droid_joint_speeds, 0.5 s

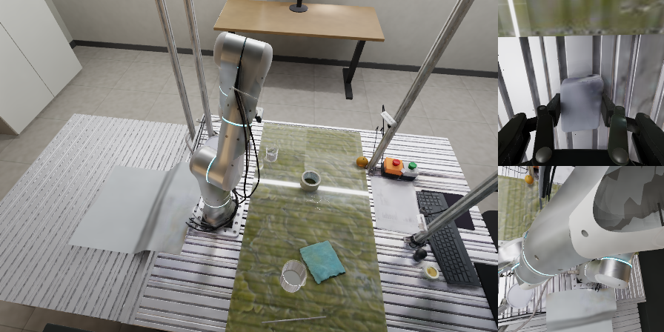R joints 68 -28 22 135 -28 69 116, 58 455 14, 0 0 -100, -3 -100 0, 47. Camera 233 -563 1150, -10 60 -79, 99 15 0

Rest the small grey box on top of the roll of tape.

[-0.34, 0.41, 0.34, -0.10, 0.48, -0.49, -0.41, 0.93]
